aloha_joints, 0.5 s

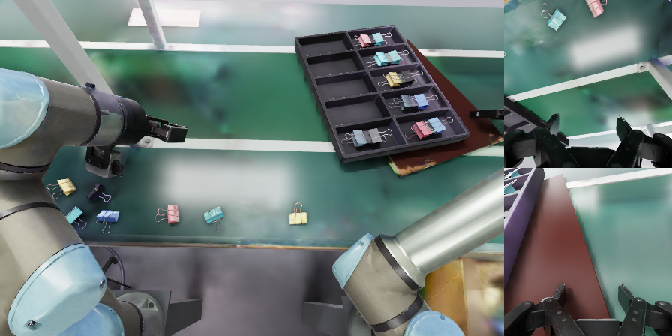R joints 32 -36 69 -131 -50 122, 685 -810 13, 60 26 -76, 14 -97 -21, 73. L joints 46 -128 133 -128 -77 -19, 389 202 311, 54 -20 -82, 34 94 0, 80. Camera 79 19 748, 44 0 -90, 2 -100 1
[0.805, -2.234, 2.314, -2.230, -1.349, -0.333, 0.91, 0.565, -0.630, 1.212, -2.289, -0.881, 2.127, 0.84]

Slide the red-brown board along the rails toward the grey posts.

[0.805, -2.234, 2.314, -2.230, -1.349, -0.333, 0.92, 0.572, -0.652, 1.246, -2.299, -0.884, 2.136, 0.84]
